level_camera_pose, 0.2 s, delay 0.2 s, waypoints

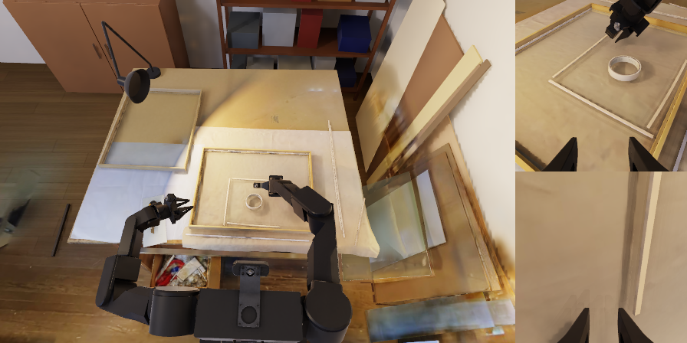R 98 1302 732, 6 87 49, 3 -49 87, 19. L -287 1144 552, 80 35 49, 52 0 -85, 33. Camera 1330, 0 85 53, 100 -1 0
R525825433506587549503451587019 L428786388580535549552500415033

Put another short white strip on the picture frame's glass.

R515815423501591541504459591000 L428786388580534549552500414035
